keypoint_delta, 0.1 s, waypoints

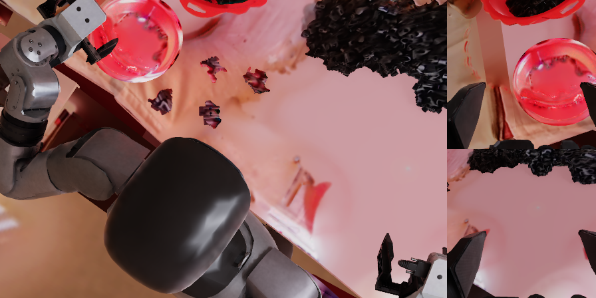R 277 882 18, 15 59 80, 97 8 -24, 81. L -201 913 380, 44 67 59, 55 32 -77, 81. Camera 1072, 0 98 18, 100 0 0

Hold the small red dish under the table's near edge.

L484520503413531545464458524
